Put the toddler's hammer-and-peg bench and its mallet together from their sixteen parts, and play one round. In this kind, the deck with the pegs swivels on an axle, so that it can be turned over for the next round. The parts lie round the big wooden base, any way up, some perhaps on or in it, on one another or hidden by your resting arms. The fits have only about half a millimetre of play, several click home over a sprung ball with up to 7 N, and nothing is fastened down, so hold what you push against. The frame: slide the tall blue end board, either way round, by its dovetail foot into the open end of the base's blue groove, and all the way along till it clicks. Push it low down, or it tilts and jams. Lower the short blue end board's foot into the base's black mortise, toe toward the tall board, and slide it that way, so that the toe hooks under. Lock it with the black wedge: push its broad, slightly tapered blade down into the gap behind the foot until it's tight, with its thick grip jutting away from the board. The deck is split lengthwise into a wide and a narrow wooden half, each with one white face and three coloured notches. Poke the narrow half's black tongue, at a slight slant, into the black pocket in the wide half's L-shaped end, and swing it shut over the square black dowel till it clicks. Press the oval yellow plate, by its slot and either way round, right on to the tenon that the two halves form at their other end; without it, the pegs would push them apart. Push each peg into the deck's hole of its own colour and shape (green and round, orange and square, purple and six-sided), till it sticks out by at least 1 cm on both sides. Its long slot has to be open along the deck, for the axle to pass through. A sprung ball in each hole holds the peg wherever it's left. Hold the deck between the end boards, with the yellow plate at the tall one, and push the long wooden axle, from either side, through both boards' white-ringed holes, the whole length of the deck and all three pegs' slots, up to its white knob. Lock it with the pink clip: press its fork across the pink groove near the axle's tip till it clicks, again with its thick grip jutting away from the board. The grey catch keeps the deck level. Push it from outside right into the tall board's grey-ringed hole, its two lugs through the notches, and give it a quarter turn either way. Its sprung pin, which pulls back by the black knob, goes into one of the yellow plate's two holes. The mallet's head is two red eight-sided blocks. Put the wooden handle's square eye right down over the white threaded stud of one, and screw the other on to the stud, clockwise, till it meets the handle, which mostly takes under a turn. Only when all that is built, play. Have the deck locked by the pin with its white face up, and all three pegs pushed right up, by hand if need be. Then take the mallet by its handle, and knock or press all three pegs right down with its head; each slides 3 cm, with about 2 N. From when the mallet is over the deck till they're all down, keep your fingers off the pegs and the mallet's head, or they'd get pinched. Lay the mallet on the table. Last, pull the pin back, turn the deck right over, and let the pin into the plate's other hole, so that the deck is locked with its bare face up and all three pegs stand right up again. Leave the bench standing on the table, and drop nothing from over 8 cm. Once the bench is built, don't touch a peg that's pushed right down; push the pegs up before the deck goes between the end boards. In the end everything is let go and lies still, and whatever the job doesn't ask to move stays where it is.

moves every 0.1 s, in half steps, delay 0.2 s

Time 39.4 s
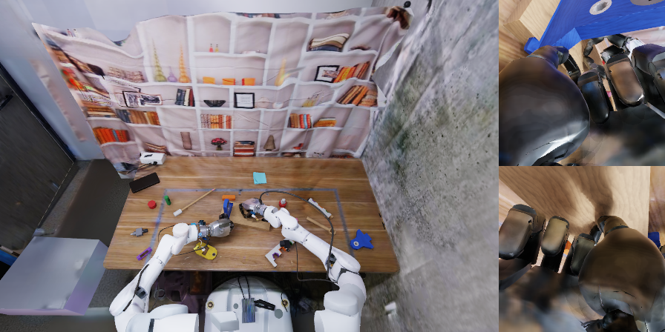C553 R494818410443581487527504404000e590749316 L473815398513557581597478500000e398752287

R518534485493500496500 L483500509501506503500
R518536485493502496500 L486500508
R519534486494502494500 L487502507
R519532486494502494500 L490502506
R520534484494502494500 L491502504
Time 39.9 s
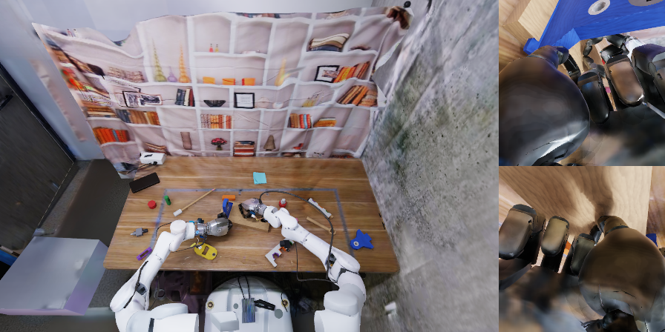C553 R493818410442581487527504404000e589749316 L472815399516557581597478496000e398751290

R520536484494502494500 L492502502
R520536484494502494500 L492502502
R520538484494502494500 L492502502
R520538484494502494500 L492504502
R520538484494502494500 L492504502
R520536484494502494500 L492504502
R520536484494502494500 L488504505499502502500
R520536484494502494500 L485504506499506502500
R520536484494502494500 L483504509499506502500
R520536484494502494500 L482506511499506502500
R520536484494502494500 L483506509
